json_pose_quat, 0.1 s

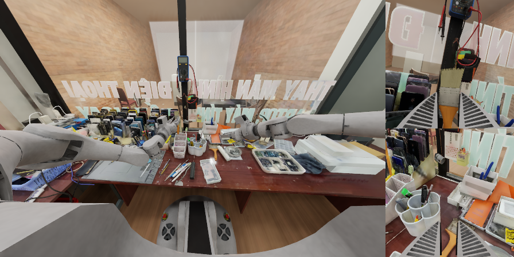R 381 -183 207, 69 42 -58, 52 -85 0, 25. L 504 152 277, 97 -23 4, -23 -95 20, 32. Base. Camera -235 25 618, 87 0 -50, 0 -100 0
{"right": {"position": [0.381, -0.183, 0.207], "rotation": [0.122, -0.857, -0.241, -0.439], "gripper": 0.025}, "left": {"position": [0.504, 0.152, 0.277], "rotation": [0.153, 0.693, -0.010, 0.704], "gripper": 0.032}, "base": [0.000, 0.000, 0.000]}

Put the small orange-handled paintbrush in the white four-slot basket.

{"right": {"position": [0.382, -0.183, 0.207], "gripper": 0.026}, "left": {"position": [0.528, 0.150, 0.275], "rotation": [0.152, 0.688, -0.002, 0.709], "gripper": 0.027}}
